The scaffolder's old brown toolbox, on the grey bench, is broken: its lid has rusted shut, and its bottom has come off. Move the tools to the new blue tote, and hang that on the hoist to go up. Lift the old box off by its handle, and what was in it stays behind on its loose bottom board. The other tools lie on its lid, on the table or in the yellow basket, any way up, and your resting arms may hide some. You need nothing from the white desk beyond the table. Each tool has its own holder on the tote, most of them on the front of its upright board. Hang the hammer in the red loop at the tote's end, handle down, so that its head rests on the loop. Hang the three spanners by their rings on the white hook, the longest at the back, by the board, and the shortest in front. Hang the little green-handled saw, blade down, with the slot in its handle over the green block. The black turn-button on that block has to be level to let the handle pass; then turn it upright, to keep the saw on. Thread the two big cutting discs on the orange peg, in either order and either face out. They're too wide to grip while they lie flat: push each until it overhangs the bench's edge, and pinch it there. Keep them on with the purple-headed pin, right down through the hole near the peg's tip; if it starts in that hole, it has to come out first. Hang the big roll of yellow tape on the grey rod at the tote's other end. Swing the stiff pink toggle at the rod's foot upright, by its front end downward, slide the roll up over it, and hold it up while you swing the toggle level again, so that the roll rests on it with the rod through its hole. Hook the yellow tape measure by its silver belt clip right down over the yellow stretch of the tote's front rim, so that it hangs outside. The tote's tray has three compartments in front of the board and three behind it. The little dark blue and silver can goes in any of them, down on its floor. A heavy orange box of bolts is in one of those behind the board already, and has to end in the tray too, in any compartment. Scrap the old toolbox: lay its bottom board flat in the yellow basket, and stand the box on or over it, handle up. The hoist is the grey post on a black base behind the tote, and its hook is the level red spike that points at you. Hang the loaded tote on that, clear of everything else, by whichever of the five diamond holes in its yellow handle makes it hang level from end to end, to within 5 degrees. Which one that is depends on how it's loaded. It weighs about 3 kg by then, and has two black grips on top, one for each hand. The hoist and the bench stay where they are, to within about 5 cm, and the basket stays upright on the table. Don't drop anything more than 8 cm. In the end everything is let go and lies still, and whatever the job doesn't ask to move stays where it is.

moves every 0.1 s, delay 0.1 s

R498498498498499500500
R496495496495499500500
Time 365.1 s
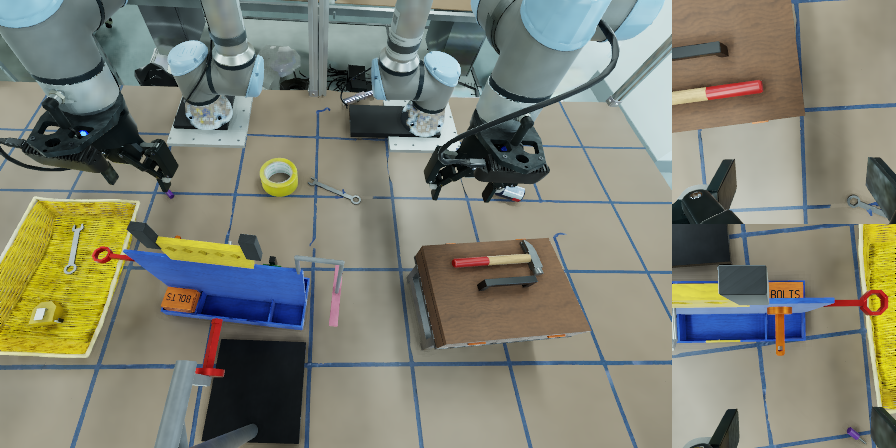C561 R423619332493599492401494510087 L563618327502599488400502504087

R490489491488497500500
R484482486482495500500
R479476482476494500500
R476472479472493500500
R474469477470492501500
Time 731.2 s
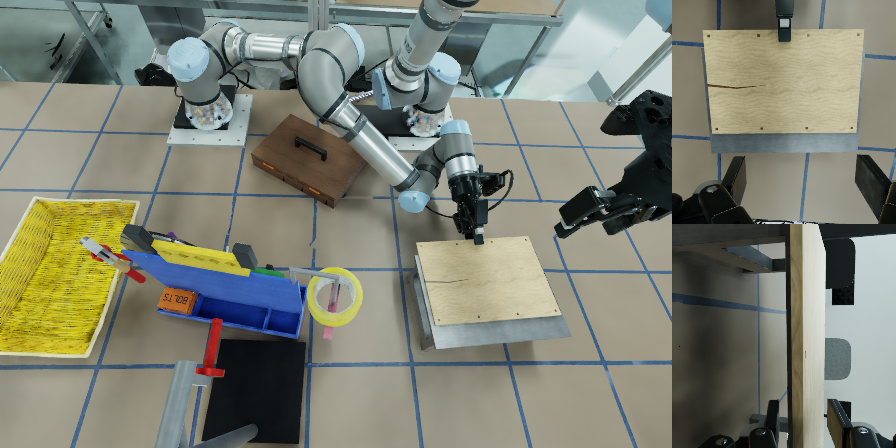C561 R597672332508524403502403476037 L601604305500600500600500508076

R500500496
R499500497
R499500498500500500464
R499500498500500500464
R499500499500500500464
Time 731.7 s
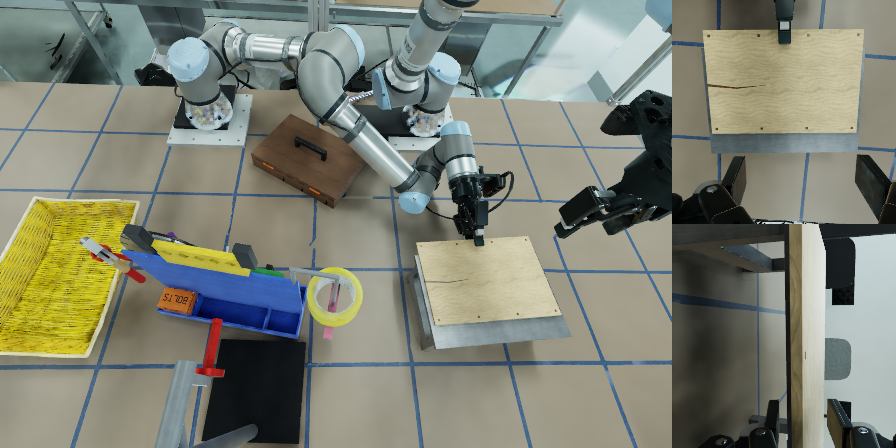C561 R597672331508524403502403476037 L601604305500600500600500508076

hold
R499500499500501500476
R499500499500501500488
R499500499500501500488
R499500499500500500488
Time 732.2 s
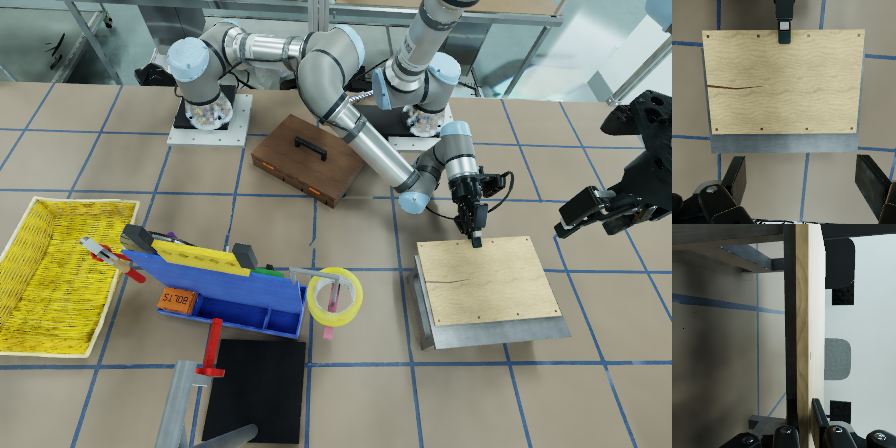C561 R597671331508524403502403476012 L601604305500600500600500508076

hold
hold
hold
hold
hold
hold
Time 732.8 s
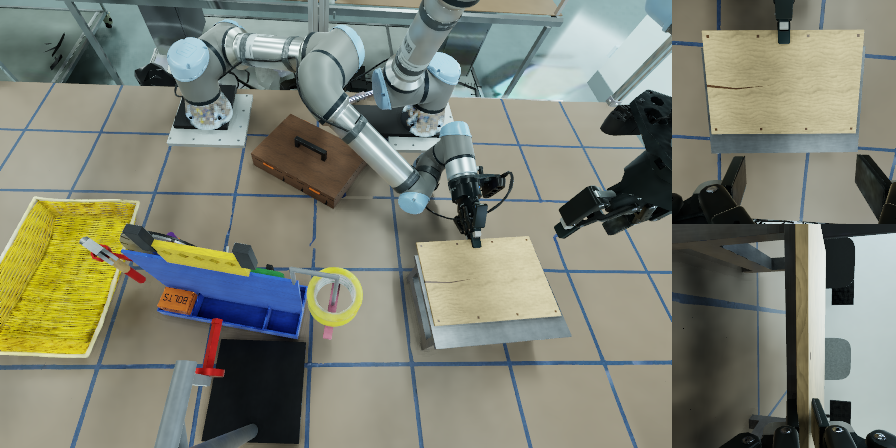C561 R597672331508524403502403476012 L601604305500600500600500508076

hold
R500498499
R500498500
R500494500
R500491500
R500480500
R500470500
R498461500
R496455500
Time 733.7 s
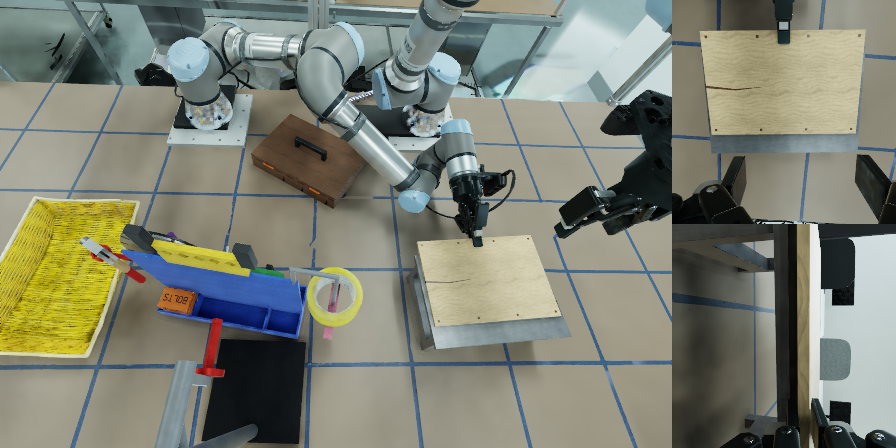C561 R597669331508524403503403476011 L601604305500600500600500508076

R485451500500499501490
R474448500501497501491
R457446501501495502492
R442444501501493503492
R431443502501491504492
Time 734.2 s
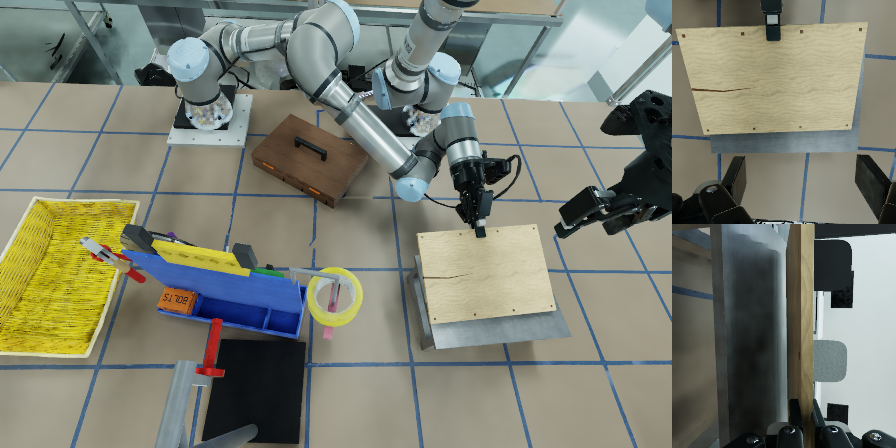C561 R591655331510525404505403475008 L601604305500600500600500508076

R444456502501493503492
R440456502501492503492
R437455503501492503492
R430451502501491503492
R424447502501490504492
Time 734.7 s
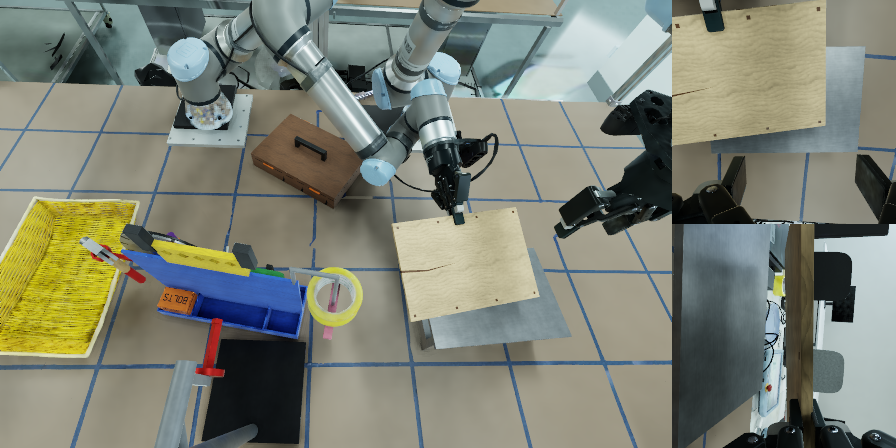C561 R573642331517528405511404474008 L601604305500600500600500508076

R440458502500492503492
R439457503500492503492
R437456503501492503492
R430452502501491504492
R424448502501490504492
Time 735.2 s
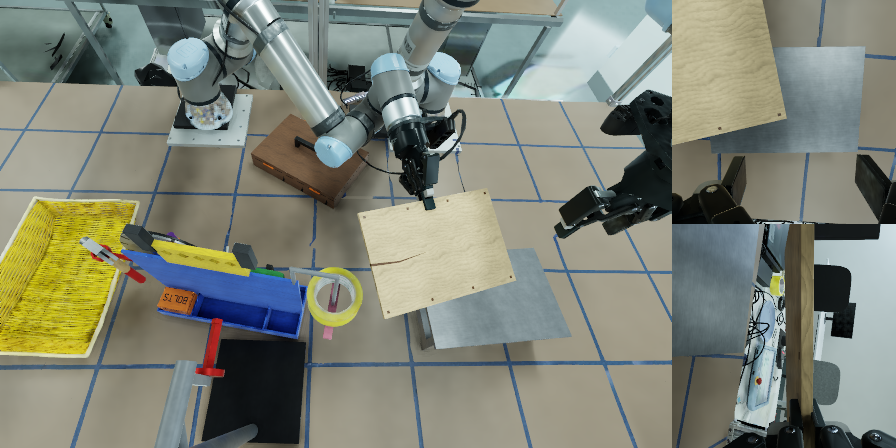C561 R553629332525530408517405474008 L601604305500600500600500508076

R440459502501492503492
R439458503501492503492
R437457503501492504492
R430453502501491504492
R424449502501490505492
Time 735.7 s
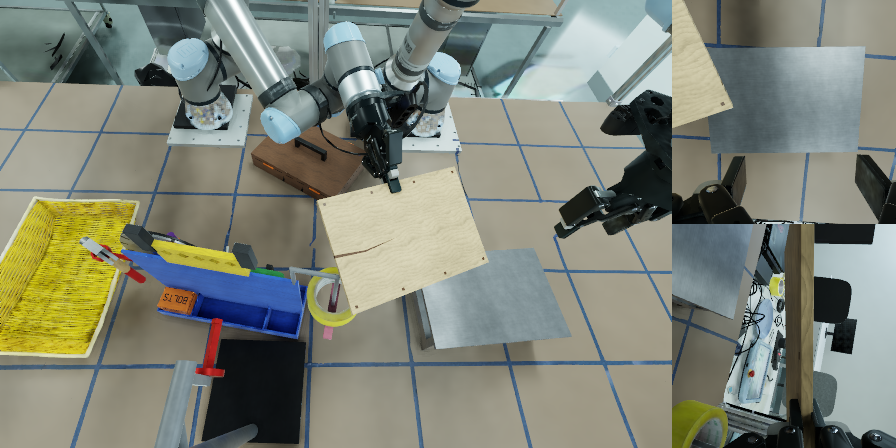C561 R533616332532532411523406474008 L601604305500600500600500508076

R441460502501492503492
R439459503501492503492
R438457503501491503492
R431453502501491504492
R425449502501490505492
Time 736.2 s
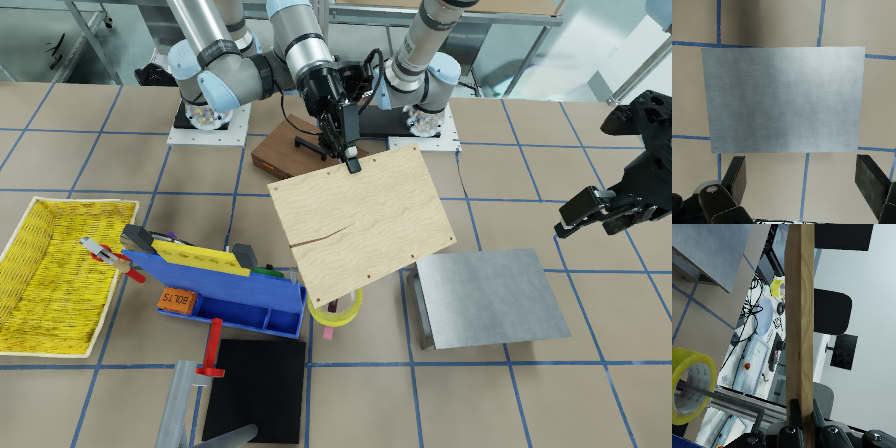C561 R513603333539535415529408475008 L601604305500600500600500508076

R441460502500492504492
R439459503501492504492
R437457503501492503492
R430453503501491504492
R425449503501490504492
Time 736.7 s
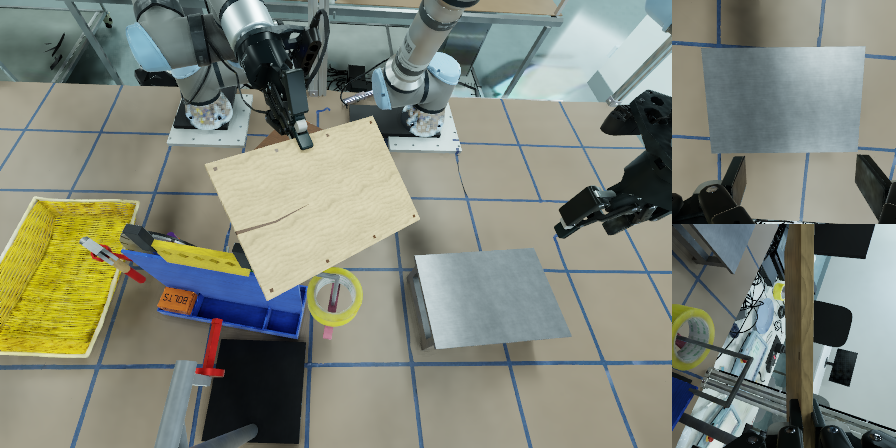C561 R494590333545538419536410477008 L601604305500600500600500508076

R441459503501492503492
R440457503500492503492
R438455503500492503492
R431451502501491504492
R425447502501490505492
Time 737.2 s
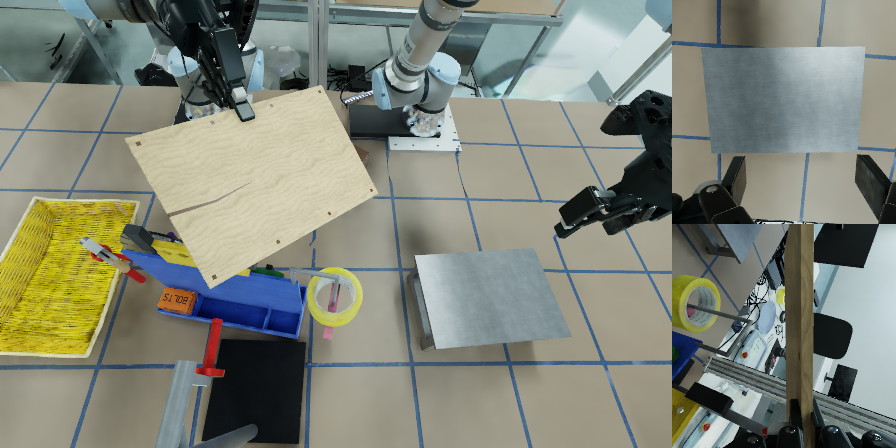C561 R474578334551542425541411479008 L601604305500600500600500508076

R441457502500492504492
R439455503500492503492
R437454503500492503492
R430450503501491504492
R425447503501490504492
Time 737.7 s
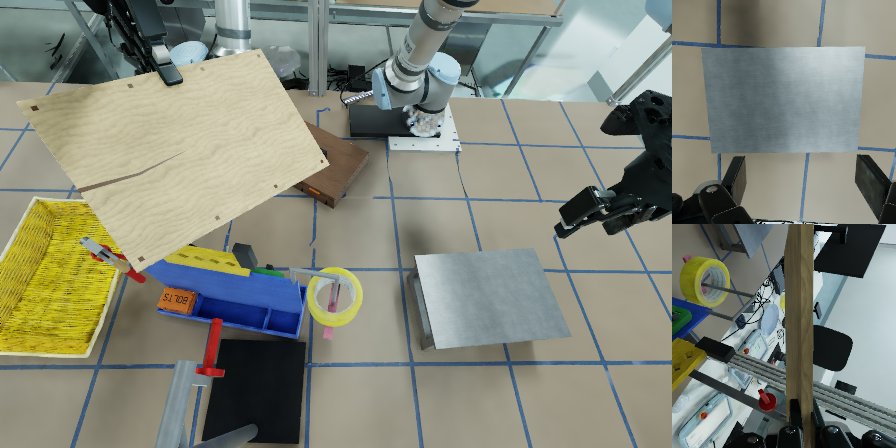C561 R454565335556545430547414482008 L601604305500600500600500508076

R441457503500492503492
R440456503500492503492
R438455502500492503492
R431452502501491504492
R425448502501490505492
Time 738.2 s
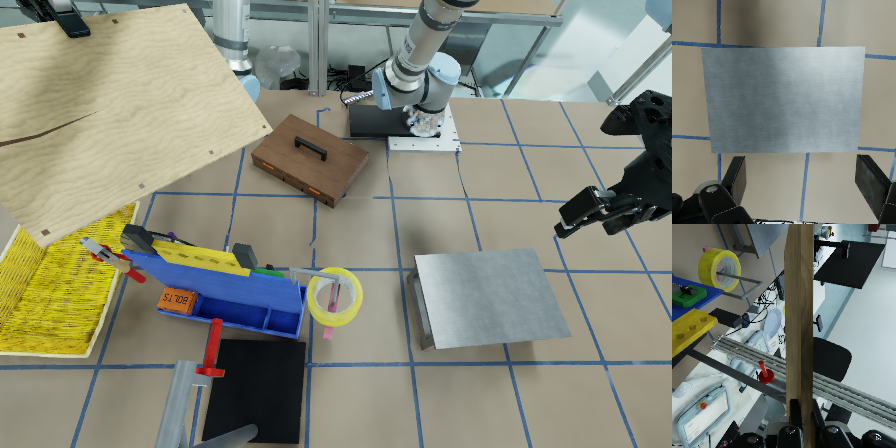C561 R434552336560548436552416485008 L601604305500600500600500508076

R442459503501492504492
R440458503501492504492
R438457503501491504492
R431453503501491504492
R425450503501490505492
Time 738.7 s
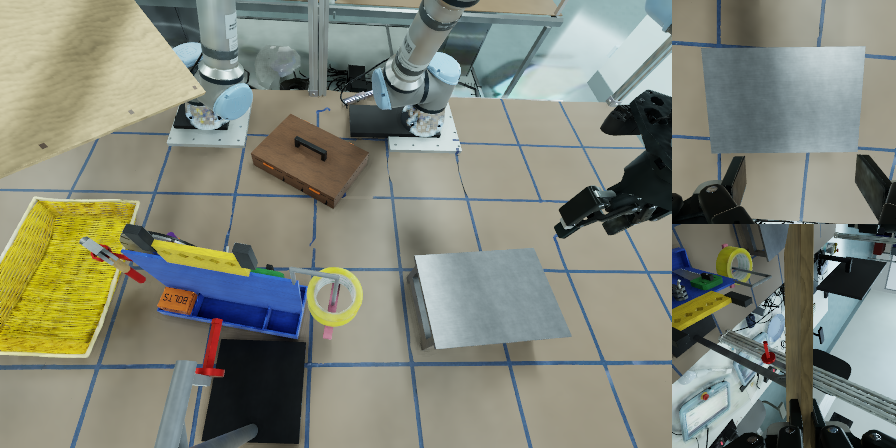C561 R414539336563552443557418489008 L601604305500600500600500508076

R442462503501492503492
R440461504501491504492
R458473503501494503492
R471482503500496502492
R483491502
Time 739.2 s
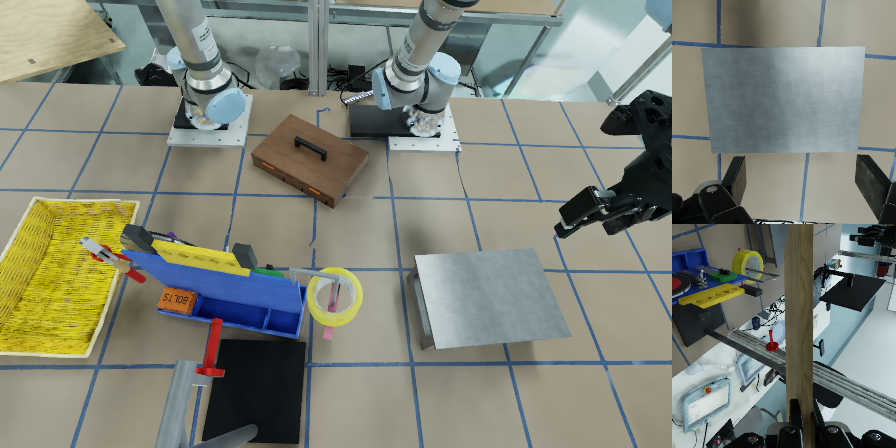C561 R396526337566555449561421493008 L601604305500600500600500508076

R492496502
R496498501
R498499501
hold
hold
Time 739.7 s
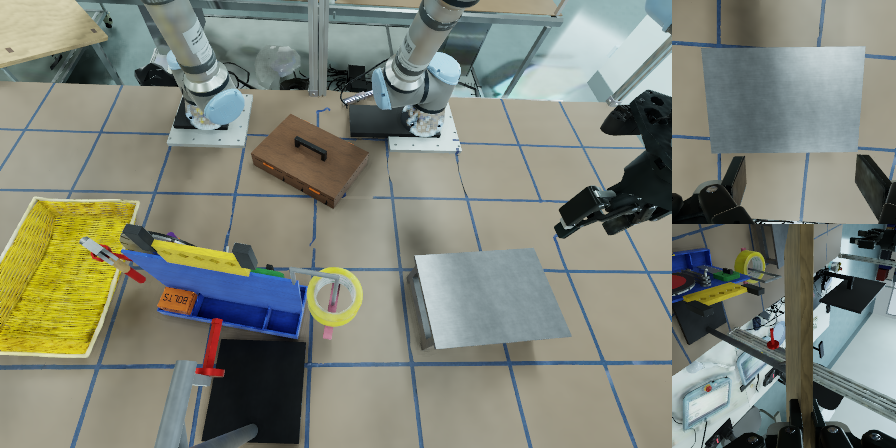C561 R393525337566555449561421494008 L601604305500600500600500508076

hold
R492508495501499500492
R469532482504496500492
R437570465507493499492
R403617449510489498492
R415605456508490498492
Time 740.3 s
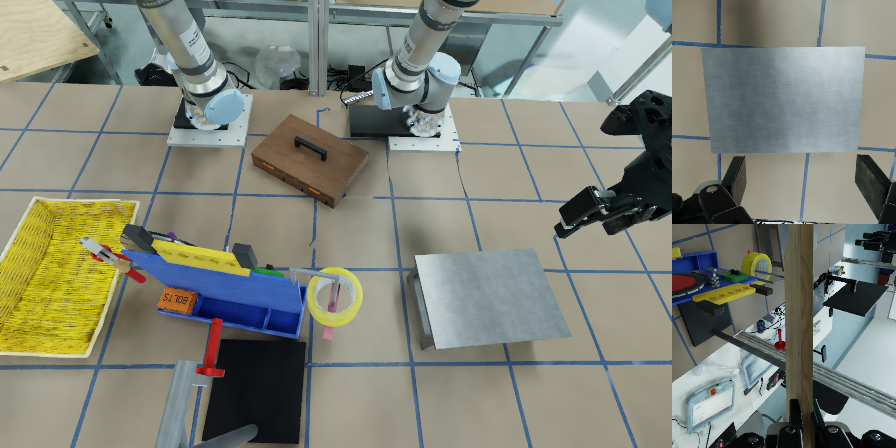C561 R386532333568556453561421494008 L601604305500600500600500508076

R436582468506492498492
R425612466508490497492
R444588476506492497492
R421640471509487495492
R439614478507490496492
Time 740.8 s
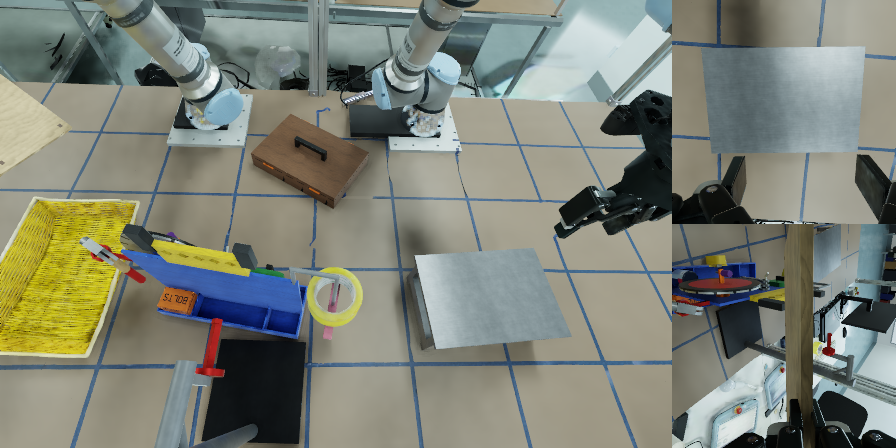C561 R362562322573558464560420493008 L601604305500600500600500508076

R454588485505492497492
R445626487506488495492
R459600491505491496492
R447650495507486493492
R460621498505489494492
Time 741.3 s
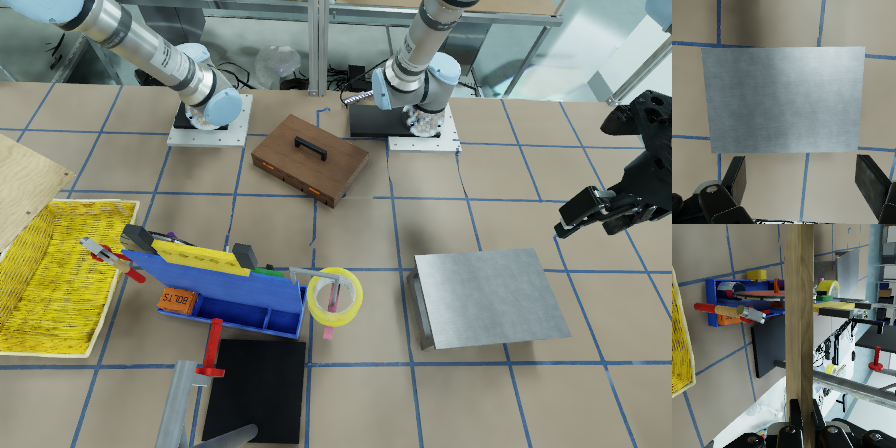C561 R345596317579556476557418495008 L601604305500600500600500508076

R458654505506486491492
R471618506504489493492
R473636513504487491492
R482601512503491493492
R486605516503490493492
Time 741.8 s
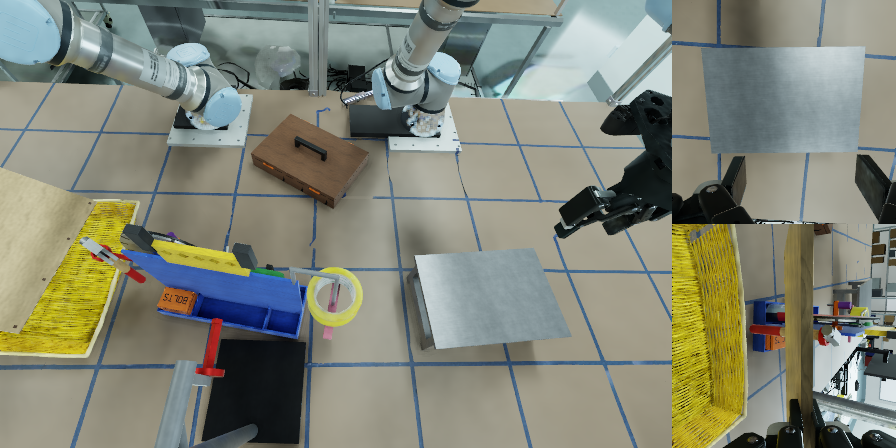C561 R334636318586551490551414497008 L601604305500600500600500508076

R490587515503492494492
R494564512502494495492
R497542508501496497492
R499523505501498498492
R500512503
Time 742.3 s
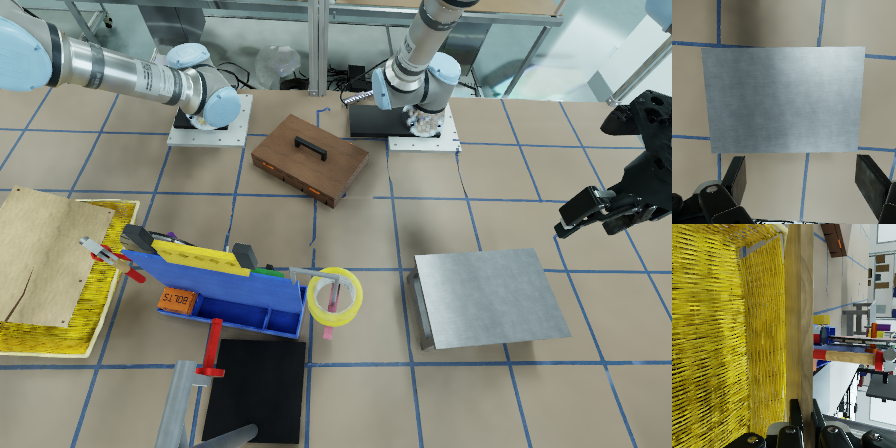C561 R331659322589546497546411499008 L601604305500600500600500508076

R500506501
R500503501
R500502501
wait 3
R501507500
R501513500
R501518500
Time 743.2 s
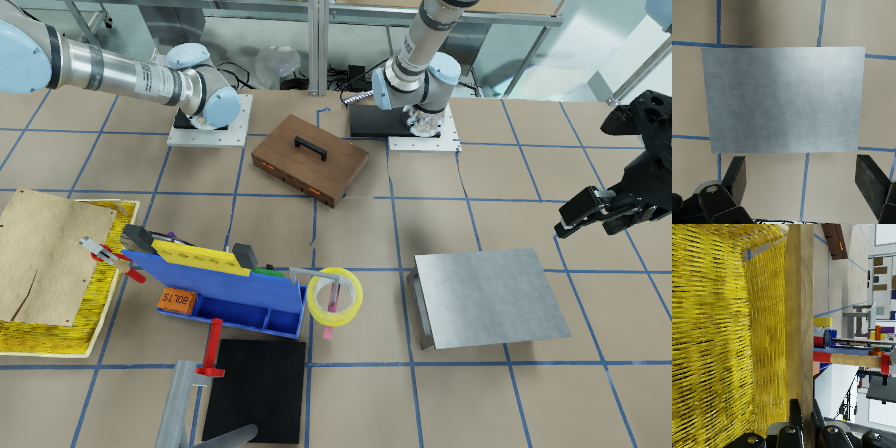C561 R331661322589545498545411499008 L601604305500600500600500508076

R501521500
R502521500
R502519500
R502517499
R501516499
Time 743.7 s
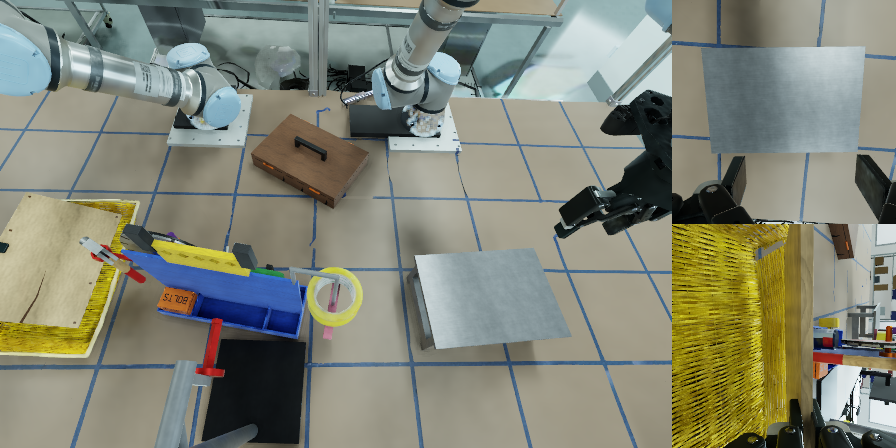C561 R331667322589545498545411499008 L601604305500600500600500508076

R501515499
R501514499
R501513499
R501511499
R502510499
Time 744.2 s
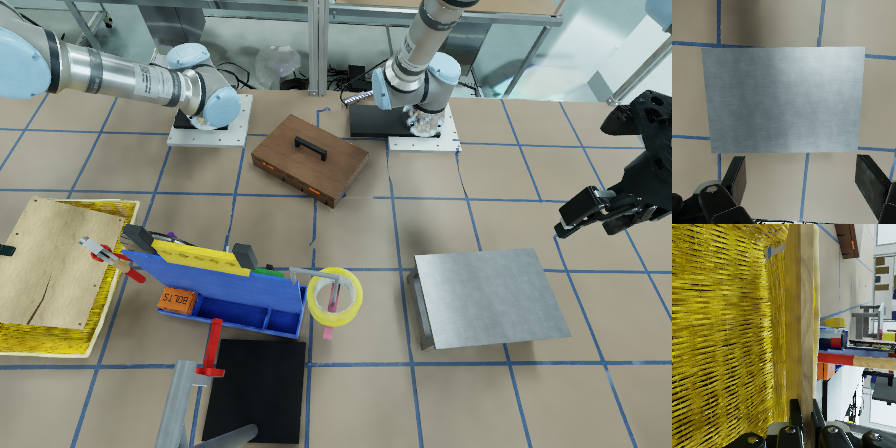C561 R331671322589545498545411499008 L601604305500600500600500508076

R502509499
R502509499
R502508499
R501507499
R501506499
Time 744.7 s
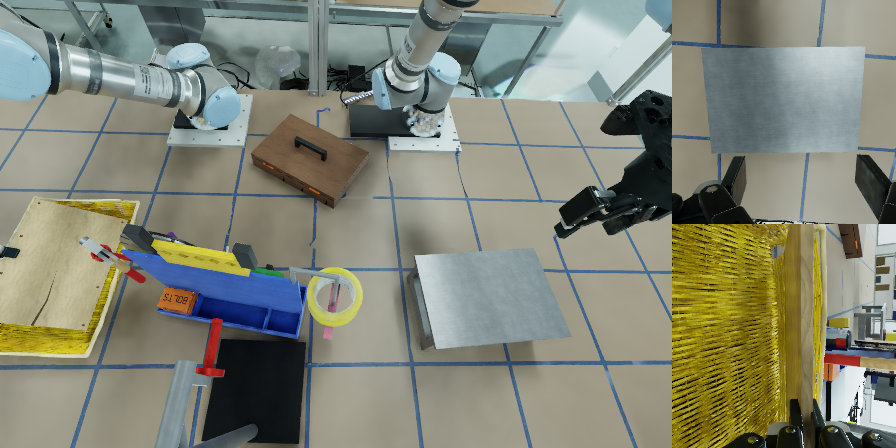C561 R331674322589545498545411499008 L601604305500600500600500508076

R501506499
R501505499
R501505499
R501505499
R502505499
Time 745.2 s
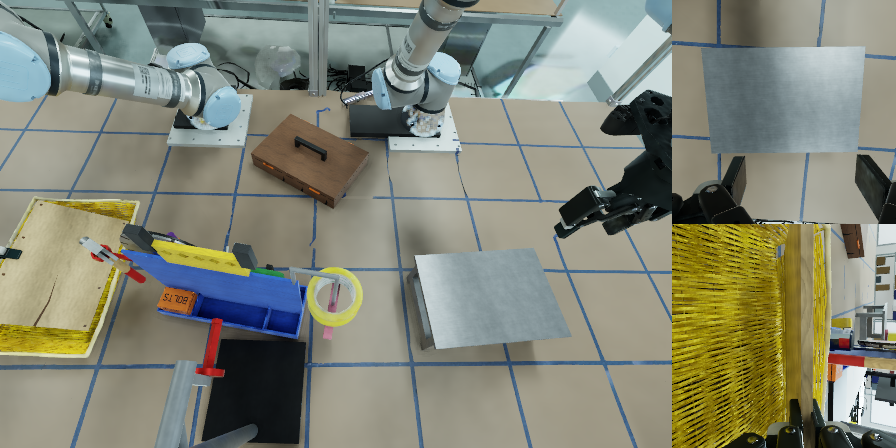C561 R331676322589545498545411499008 L601604305500600500600500508076

R502505500
R502505500
R502505499
R501504499
R501504499
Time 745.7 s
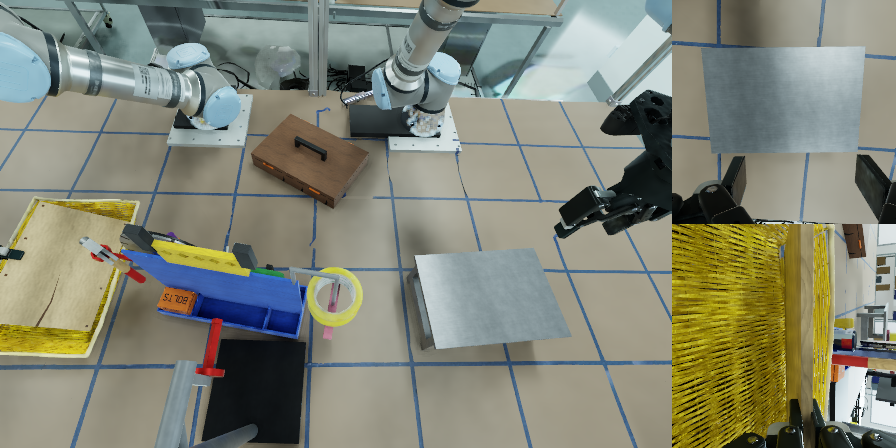C561 R331677323589545498545411499008 L601604305500600500600500508076

R501504499
R501503499
R501502499
R501501499
hold
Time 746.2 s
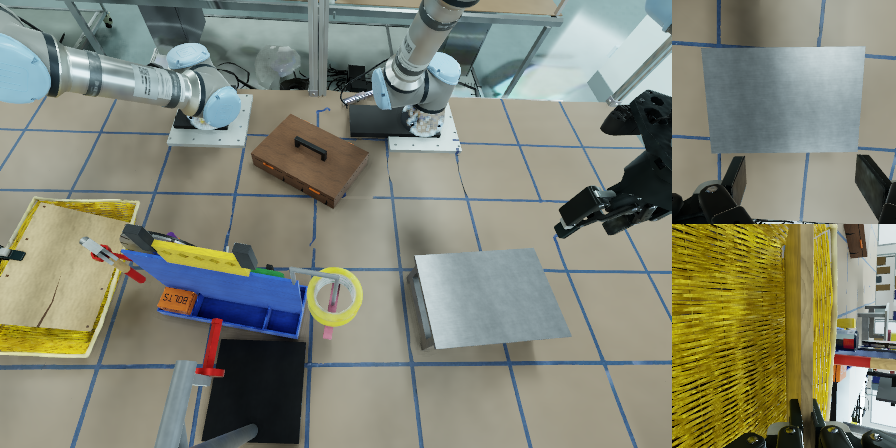C561 R331678322589545498545411499008 L601604305500600500600500508076

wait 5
R500502500500499503519
R499504500500499505519
R498509500500499511540
R498511501500500515540
R498511501500500519531
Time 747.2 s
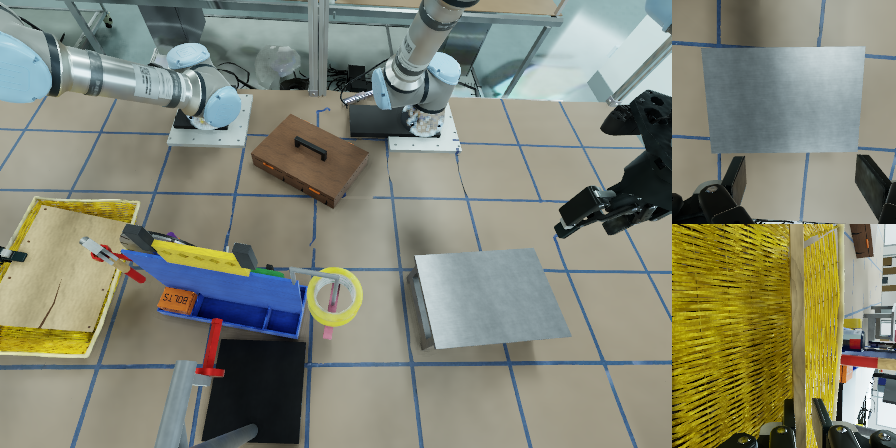C561 R331680322587549499549413499022 L601604305500600500600500508076

R499510501500500521521
R501509501500500523529
R503507501500500523520
R506507501500500524540
R508507501500500524540
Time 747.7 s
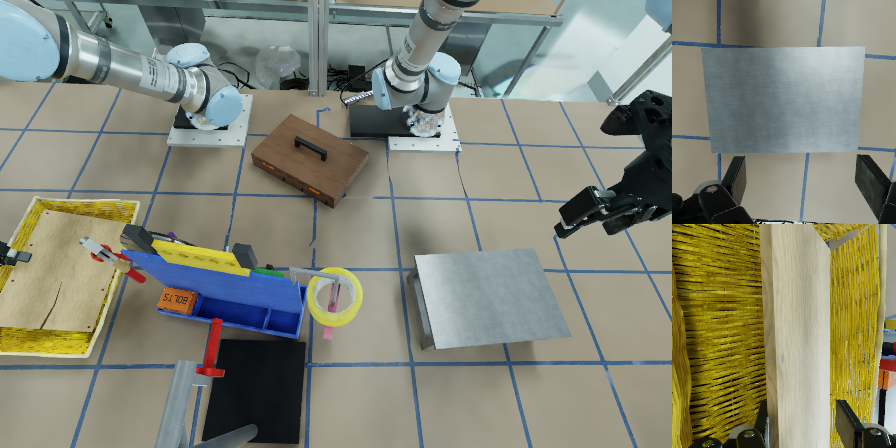C561 R331683322575566499566425498054 L601604305500600500600500508076

R509509501500500523528
R510510501500500523520
R507512501500500523508
R505514501500500523500
R501511501500500521500
